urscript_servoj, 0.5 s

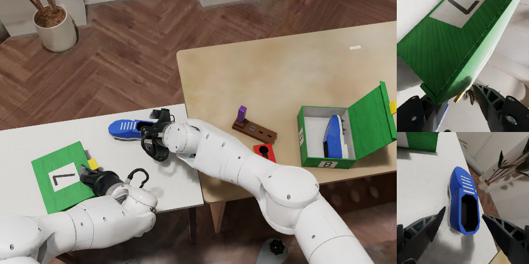R joints -27 -95 0 -33 27 18 15, 623 146 38, 55 45 -70, 84 -23 50, 77. L joints 18 -48 32 -94 87 -19 -83, 507 321 61, 70 57 -42, -2 60 80, 44. Camera 41 62 1051, 48 -6 -88, -13 -99 0
servoj([-0.4652, -1.6505, -0.0084, -0.5817, 0.4683, 0.3059, 0.2662]) # right
rq_move(8) # right
servoj([0.3143, -0.8456, 0.5582, -1.6359, 1.5101, -0.3240, -1.4406]) # left
rq_move(113) # left

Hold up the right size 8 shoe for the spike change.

servoj([-0.4669, -1.6622, -0.0114, -0.5631, 0.4654, 0.2996, 0.2685]) # right
rq_move(16) # right
